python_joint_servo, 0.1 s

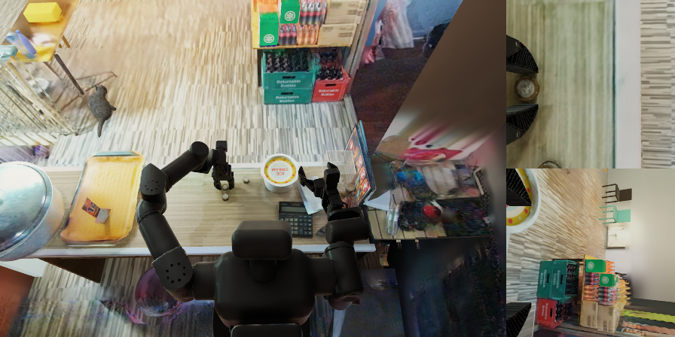R joints 2 -8 -13 -159 -20 78 2, 474 -236 207, 95 13 -28, 13 -99 0, 105. L joints -90 32 -101 -70 162 49 67, 492 147 12, 0 0 -100, -1 -100 0, 37. Camera -173 21 1274, 51 -1 -86, -4 -100 -2
right.servo_j([0.037, -0.136, -0.223, -2.773, -0.348, 1.366, 0.033])
right.gripper.move(0.105)
left.servo_j([-1.563, 0.555, -1.766, -1.219, 2.834, 0.862, 1.177])
left.gripper.move(0.037)

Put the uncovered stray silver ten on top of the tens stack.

left.servo_j([-1.574, 0.570, -1.762, -1.245, 2.852, 0.857, 1.195])
left.gripper.move(0.040)
